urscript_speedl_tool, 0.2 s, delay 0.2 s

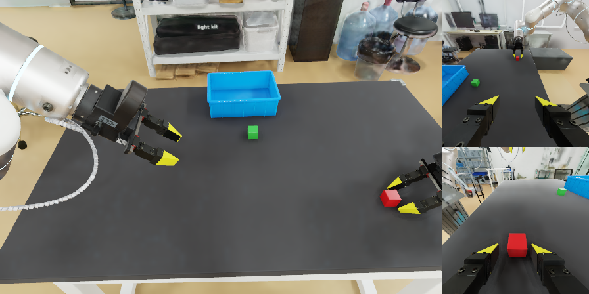R 413 581 397, -77 64 -1, -1 0 100, 52. L -109 399 399, 77 64 1, 1 0 -100, 60. Camera 602, -2 71 70, 100 3 0

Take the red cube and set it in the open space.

speedl(in_tool([0.008, -0.002, -0.030, 0.02, 0.01, 0.00]), a=5) # right
rq_move(75) # right
speedl(in_tool([0.000, 0.000, 0.000, 0.00, 0.00, 0.00]), a=5) # left
rq_move(74) # left
